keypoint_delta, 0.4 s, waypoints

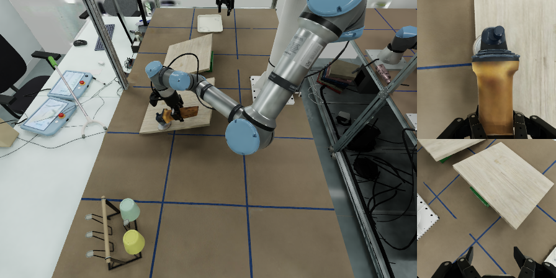R 98 707 1542, -5 98 -17, -67 9 74, 83. L -148 856 748, 29 96 -2, 10 -1 100, 55. Camera 1000, -1 82 57, 100 1 0

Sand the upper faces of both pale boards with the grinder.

R500500500 L501501530496500460504500539
